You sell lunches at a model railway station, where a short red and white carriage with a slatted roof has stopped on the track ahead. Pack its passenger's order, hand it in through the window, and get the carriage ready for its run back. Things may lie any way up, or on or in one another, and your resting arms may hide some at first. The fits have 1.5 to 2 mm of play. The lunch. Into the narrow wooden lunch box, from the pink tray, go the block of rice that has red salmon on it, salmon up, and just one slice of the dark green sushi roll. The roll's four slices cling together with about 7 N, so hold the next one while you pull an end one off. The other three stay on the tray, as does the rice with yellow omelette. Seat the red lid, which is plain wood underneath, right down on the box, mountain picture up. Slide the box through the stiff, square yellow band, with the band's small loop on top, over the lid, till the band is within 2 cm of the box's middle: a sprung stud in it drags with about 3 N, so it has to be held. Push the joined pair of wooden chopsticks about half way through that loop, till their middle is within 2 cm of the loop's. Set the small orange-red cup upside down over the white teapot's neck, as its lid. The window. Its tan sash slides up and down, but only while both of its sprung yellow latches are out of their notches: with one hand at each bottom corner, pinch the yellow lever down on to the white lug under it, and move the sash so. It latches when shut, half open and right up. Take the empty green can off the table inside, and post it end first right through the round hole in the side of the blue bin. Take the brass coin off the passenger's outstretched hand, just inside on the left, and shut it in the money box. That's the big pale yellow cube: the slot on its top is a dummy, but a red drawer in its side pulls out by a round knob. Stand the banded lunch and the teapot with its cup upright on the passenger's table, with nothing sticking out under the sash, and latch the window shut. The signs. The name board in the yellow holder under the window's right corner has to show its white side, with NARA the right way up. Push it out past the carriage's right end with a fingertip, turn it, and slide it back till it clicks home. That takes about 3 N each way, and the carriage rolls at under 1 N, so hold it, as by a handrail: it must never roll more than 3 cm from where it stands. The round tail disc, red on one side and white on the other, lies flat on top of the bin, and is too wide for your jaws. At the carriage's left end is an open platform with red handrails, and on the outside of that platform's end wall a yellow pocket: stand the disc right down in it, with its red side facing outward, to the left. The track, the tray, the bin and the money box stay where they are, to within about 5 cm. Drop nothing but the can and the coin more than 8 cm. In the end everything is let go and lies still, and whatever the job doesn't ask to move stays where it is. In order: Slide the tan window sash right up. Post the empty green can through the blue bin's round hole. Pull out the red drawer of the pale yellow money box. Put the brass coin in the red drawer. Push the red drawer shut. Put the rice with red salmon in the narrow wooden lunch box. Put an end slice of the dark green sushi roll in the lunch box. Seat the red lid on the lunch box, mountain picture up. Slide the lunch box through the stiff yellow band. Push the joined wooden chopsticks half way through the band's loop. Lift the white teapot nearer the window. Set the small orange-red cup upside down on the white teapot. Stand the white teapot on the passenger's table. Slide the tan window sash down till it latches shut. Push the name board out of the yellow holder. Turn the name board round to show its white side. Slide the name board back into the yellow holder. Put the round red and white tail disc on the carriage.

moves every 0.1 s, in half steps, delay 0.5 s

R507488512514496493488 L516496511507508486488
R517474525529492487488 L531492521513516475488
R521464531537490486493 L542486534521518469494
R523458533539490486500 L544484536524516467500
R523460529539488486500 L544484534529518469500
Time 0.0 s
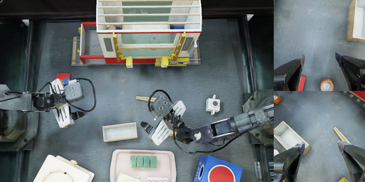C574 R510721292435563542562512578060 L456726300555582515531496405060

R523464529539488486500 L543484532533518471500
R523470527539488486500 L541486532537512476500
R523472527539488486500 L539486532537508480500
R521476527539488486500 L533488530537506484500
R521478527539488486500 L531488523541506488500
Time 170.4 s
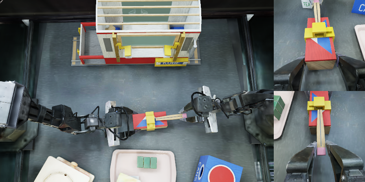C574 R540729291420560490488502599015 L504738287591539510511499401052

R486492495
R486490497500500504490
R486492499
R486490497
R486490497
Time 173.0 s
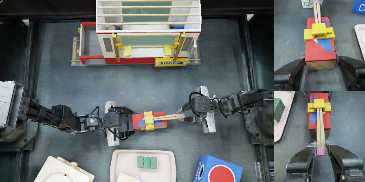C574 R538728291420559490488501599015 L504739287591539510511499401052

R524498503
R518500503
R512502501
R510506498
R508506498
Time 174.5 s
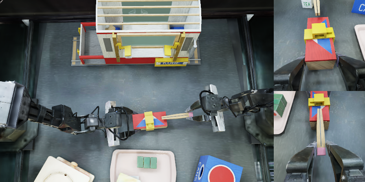C574 R545727292420559490488502599015 L504739287591539510511499401052

R494498502500500496490
R494500502500500494490
R490498502502498494490
R488498501
R486498501
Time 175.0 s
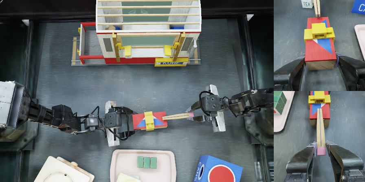C574 R546727292421561489487501599015 L504739287591539510511499401052

R480496499
R476496499
R480494499
R486494497
R490494498
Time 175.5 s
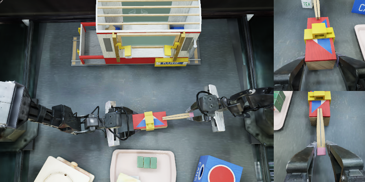C574 R546728292424564489487502599015 L504739287591539510511499401052

R490494496
R490494498
R490494498
R492496498
R496498500
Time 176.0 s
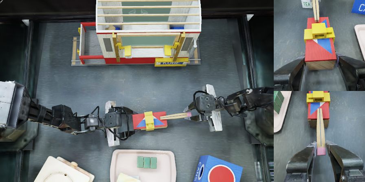C574 R544729292424564490488502599015 L504739287591539510511499401052

hold
hold
hold
hold
R498500500
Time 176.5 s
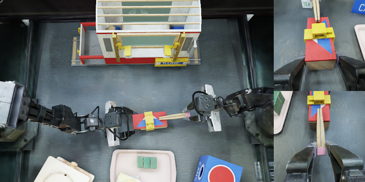C574 R543728292424564489487501599015 L504739287591539510511499401052

R496498500
R494498500
R494500500
R490498498
R490500498
R486500497
R484500497
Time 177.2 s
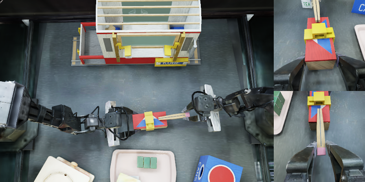C574 R542728292424564489487501599015 L504739287591539510511499401052

R488500499
R494500500
hold
hold
hold
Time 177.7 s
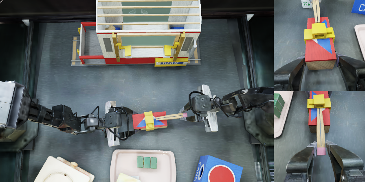C574 R540728292424564489487502599015 L504739287591539510511499401052

hold
hold
hold
hold
R498500500
R496500500
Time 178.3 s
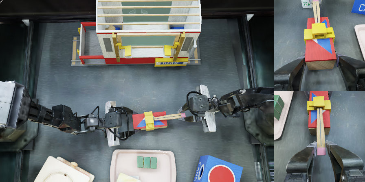C574 R539728292424564489487502599015 L504739287591539510511499401052

R494500498
R494500500
R492500500
R492502500
R490500500
R488500497
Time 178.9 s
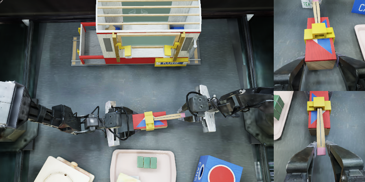C574 R539728292424564489487501599015 L504739287591539510511499401052

R492500500
R494500500
hold
hold
hold
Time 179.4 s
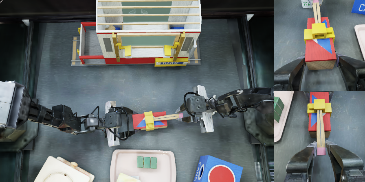C574 R537728291424564489487501599015 L504739287591539510511499401052

hold
hold
R490500500500500500509
R480502497500500502500
R472502495
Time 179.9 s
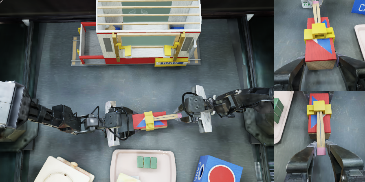C574 R536728291424564489487501599015 L504739287591539510511499401052

R468502493498500504500
R464504494
R466502494
R470500497
R480498499
R486500499
R486498497
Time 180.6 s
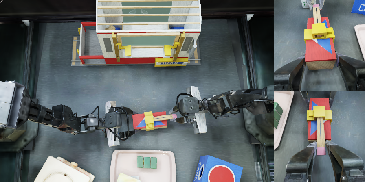C574 R531729291423563489487501599015 L504739287591539510511499401052

R484500497
R484500499
R482498499
R486498499
R490498500
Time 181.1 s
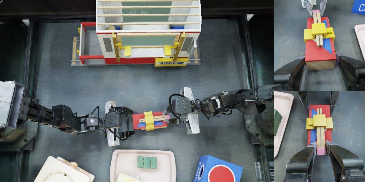C574 R525729290423562489487501599016 L504739287591539510511499401052

R496498500
hold
hold
hold
R500498500500500500517
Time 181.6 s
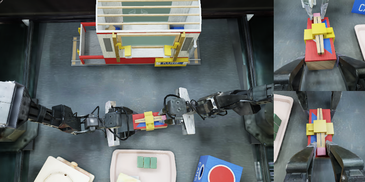C574 R522729290423562489487501599016 L504739287591539510511499401052

R502498502500502498517
R500498500500500500510
R498496500
R498496498
hold
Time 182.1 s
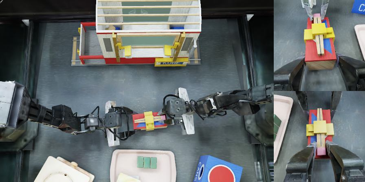C574 R522729289423562489487501599019 L504739287591539510511499401052

R498496500
R514486503
R530472505
R544466508 L502476506500492500490
R553474514504502496500 L504450510500484500490
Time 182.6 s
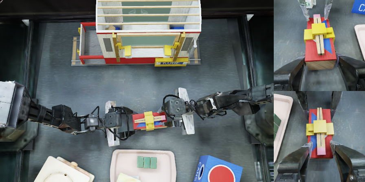C574 R522729289423563489487501599031 L504739287591539510511499401052

R563476519516504495500 L507446518498470500490
R571476523526506495500 L513446521496462496490
R577474522530508495500 L511456519496460496490
R583478520532510493500 L513458521496460496490
R565488517526508493500 L511464515496470494490
R563490517521508489500 L509462514496468494490
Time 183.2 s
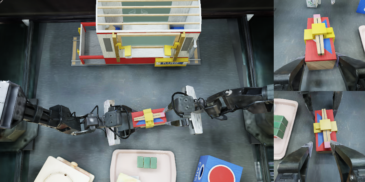C574 R527721290422561489487501599031 L503736289589541517518501402052

R571488521519510485500 L511458519498462494490
R573490517509510478500 L513456523498456494490
R569494515501508474500 L513458523496454496490
R561490513489508473500 L511466525496454498490
R555486513483510473500 L509468524496454498490
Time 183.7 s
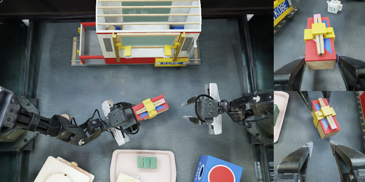C574 R541713294422562506493481598031 L505731294581542540544501410052

R549482514477512477500 L509468522498454498490
R547482512473510479500 L511466523498454498490
R546480510467510484500 L511466521498454498490
R546480510464510488500 L511466521498456498490
R528488505474508493500 L511464525500456498490
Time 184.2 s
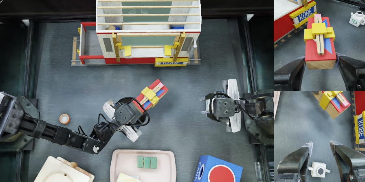C574 R555708297431572512493477597031 L507724300564541565571501430052

R510496500484506495500 L509464528500454498490
R500502494492500496500 L507472522500470496490
R500504498 L507474520500472496490
L509472518500472496490
R498504502 L509470518500472496490
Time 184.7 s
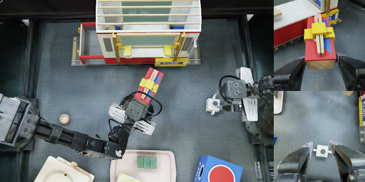C574 R566703300440580501497496600031 L508718305537542583591501459052

R500506502 L507476514500482496490
L507476514500486496490
L507476512500486498490
L507474514500482496490
L507474516500480496490
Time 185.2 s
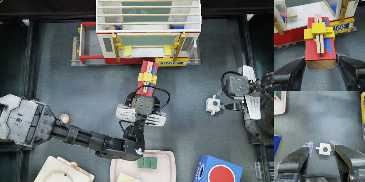C574 R566702299441580498498501600031 L509715309514542590599502484052

L507474516500482496490
L505480512502490498490
L506482506
L506484502
L506482504
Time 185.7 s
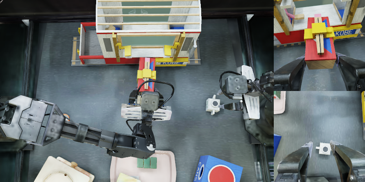C574 R566702299441581498498501600031 L510713311503543590600502495052

L508482504
L506484502
L504484502
L504488504
L504488502
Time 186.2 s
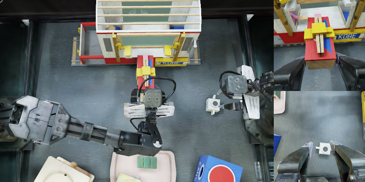C574 R566702299442581498498501600031 L510712313495542590600503504052

L502492502
L502492502
L500494500
L500494500
L500494500
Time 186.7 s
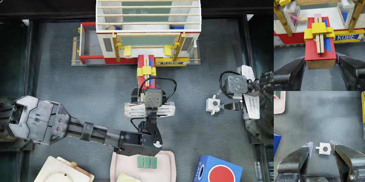C574 R566702299442581498498501600031 L511711313496542591600502503052

hold
hold
hold
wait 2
L497506526504500494490
L494510554508500490490
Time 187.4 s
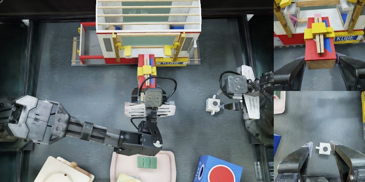C574 R566702299442581498498501600031 L511710313496542591600502503052

L493512576508500494490
L490512586
L492508586
L492506580
L493514572512500505490
L493518566522500507490
L493522560520500507490
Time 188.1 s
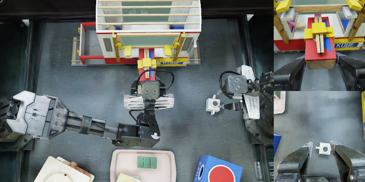C574 R566702299442581498498501600031 L511711322499539592600497502052

L496528552514500507490
L496530540508500508490
L496528536504500506490
L497526530502500506490
L499530524502502506490
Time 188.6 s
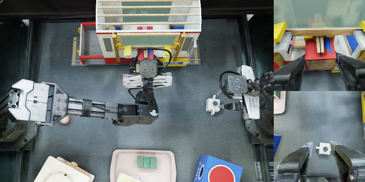C574 R566702299442581498498501600031 L510710339499532595600495503052

L495534518500500506490
L496538510500500506490
L494544504500500508490
L498530498
L498520494500500504490
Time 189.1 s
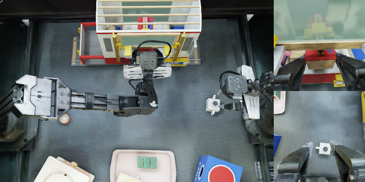C574 R566702299442581498498501600031 L510710347499527596600495502052

L498520496
L498520498
L496520498
L498520498
L498520496
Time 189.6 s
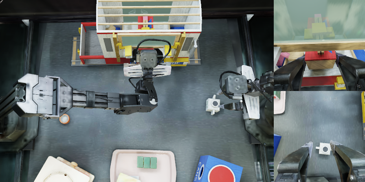C574 R566702299441581498498501600031 L510712349499527596600495502052

L496518498
L498518498
L498514496
L500510496
L500506496
L498506498
L500504498
L498504500
L498504498
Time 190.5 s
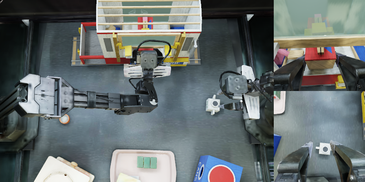C574 R566702299441581498498501600031 L510714349499527596600496502052

L500504500
L498504498
L498504498
L498504498
L500504498
L500504498
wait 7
R500500500500500500524 L500502500498500500514
R498498500502500500524 L500502500500500500508
R498498500500500500513 L500502500500500500506
L502490504
L502488506
L502488506
L502492506
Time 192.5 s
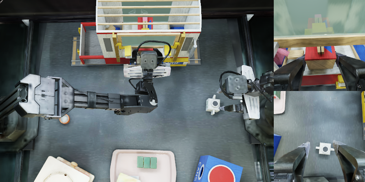C574 R566702299442581498498501600047 L510714348498527596600497502055

R500506502504490498500 L501492474
R502512504506480496500 L499490444
R504518504504476494500 L504490418
R504514504500488496500 L505492434
R506518502502482494500 L499492440500510496500
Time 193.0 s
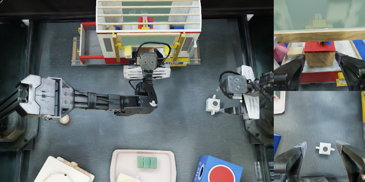C574 R566703299442581498498501600054 L510715348499527596600497502058

R508526500504470490500 L489492439500514496500
R510532502507464488500 L478490453504526494500
R510534504507464488500 L478490459506536492500
R510532502505464488500 L473494473504542492500
R510530504507464488500 L469496481502542492500
